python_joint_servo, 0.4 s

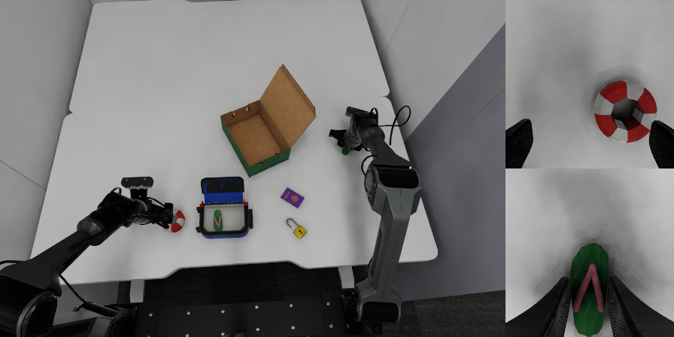R joints -6 134 -98 -7 43 21, 505 -377 13, 24 -10 -96, -39 -92 -1, 26. L joints -19 84 -40 10 35 -24, 268 235 90, 26 -1 -97, -5 -100 0, 90. Camera -21 -36 939, 44 -2 -90, -5 -100 -1
right.servo_j([-0.100, 2.338, -1.719, -0.128, 0.757, 0.372])
right.gripper.move(0.026)
left.servo_j([-0.329, 1.461, -0.694, 0.179, 0.608, -0.416])
left.gripper.move(0.090)

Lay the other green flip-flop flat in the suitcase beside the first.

right.servo_j([-0.100, 2.220, -1.742, -0.110, 0.901, 0.323])
right.gripper.move(0.021)
